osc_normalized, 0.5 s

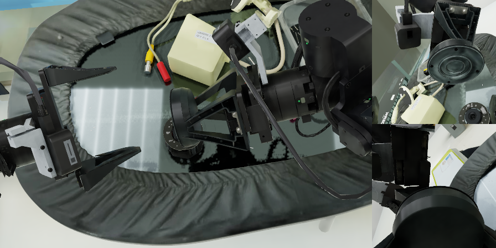R 227 13 150, -7 98 -20, 68 -10 -72, 62. L 235 102 168, 25 -97 -7, -81 -17 -56, 98. Camera -2 0 700, 37 4 -93, -7 -100 -7

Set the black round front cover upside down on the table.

[-0.002, -0.002, 0.017, 0.130, 0.019, -0.007, -0.20, -0.018, -0.083, -0.041, -0.010, -0.103, -0.124, -1.00]
